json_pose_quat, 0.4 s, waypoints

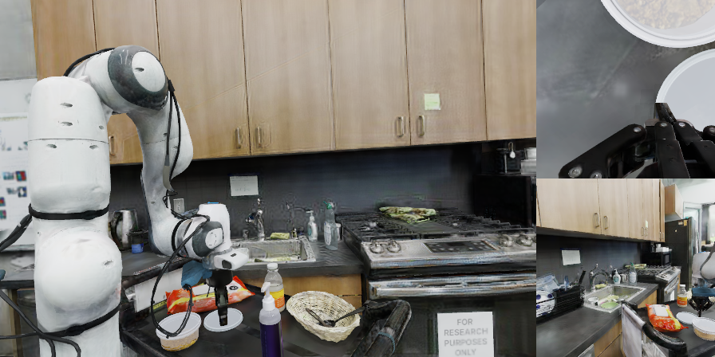R 362 53 30, 0 1 -100, 64 77 1, 0. Camera -174 -537 459, 81 59 -3, 59 -81 -7
{"arm": {"position": [0.362, 0.053, 0.030], "rotation": [0.001, 0.340, 0.940, 0.003], "gripper": 0.000}}

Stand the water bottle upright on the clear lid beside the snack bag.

{"arm": {"position": [0.368, 0.051, 0.058], "rotation": [0.001, 0.336, 0.942, 0.004], "gripper": 0.040}}
